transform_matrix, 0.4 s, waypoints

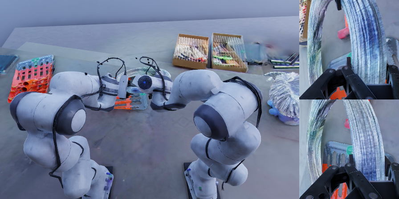R 499 -31 204, 54 -8 -84, -84 -16 -52, 48. L 511 91 187, 37 -60 -71, -81 17 -56, 48. Camera -188 -17 1093, 56 -1 -83, -4 -100 -2
right matrix: 0.097 -0.836 0.539 0.499 -0.984 -0.164 -0.077 -0.031 0.152 -0.523 -0.839 0.204; gripper: 0.048
left matrix: -0.458 -0.808 0.370 0.511 -0.784 0.170 -0.597 0.091 0.420 -0.564 -0.711 0.187; gripper: 0.048

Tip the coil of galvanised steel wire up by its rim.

right matrix: 0.094 -0.837 0.539 0.499 -0.984 -0.160 -0.077 -0.030 0.150 -0.523 -0.839 0.205; gripper: 0.014
left matrix: -0.450 -0.810 0.377 0.512 -0.785 0.158 -0.599 0.090 0.426 -0.566 -0.706 0.190; gripper: 0.010
